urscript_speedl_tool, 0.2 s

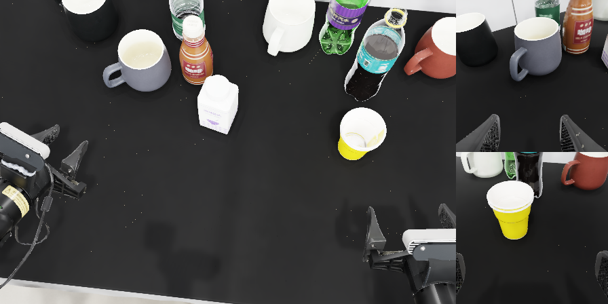R 262 751 176, -4 41 91, 100 1 4, 100. L -249 763 297, 36 46 81, 89 10 -45, 46. Camera 887, 0 94 34, 100 0 0

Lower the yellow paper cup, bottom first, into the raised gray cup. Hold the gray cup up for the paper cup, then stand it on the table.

speedl(in_tool([-0.009, -0.019, 0.080, 0.08, 0.10, -0.03]), a=5) # right
rq_move(0) # right
speedl(in_tool([-0.004, -0.050, 0.131, -0.50, -0.01, 0.15]), a=5) # left
rq_move(141) # left
